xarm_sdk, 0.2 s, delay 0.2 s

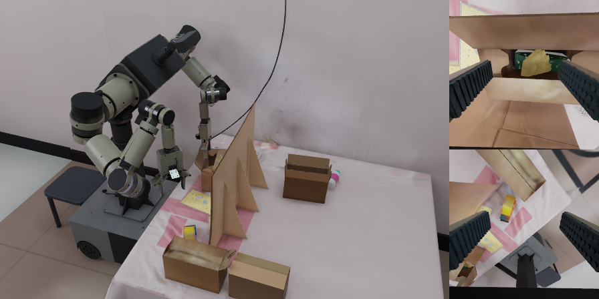R 329 -438 382, -1 -1 -100, -69 -72 2, 76. L 246 95 181, 7 -7 -100, -20 98 -8, 71. Camera 886 -1413 1325, -28 78 -56, 94 34 0
right.set_servo_cartesian([329.2, -438.5, 382.2, 178.9, 0.0, -43.7])
right.set_gripper_position(850)
left.set_servo_cartesian([245.6, 95.2, 180.6, -175.3, 3.2, -168.4])
left.set_gripper_position(801)

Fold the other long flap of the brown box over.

left.set_servo_cartesian([226.3, 91.0, 197.4, -175.2, 3.1, -168.4])
left.set_gripper_position(785)
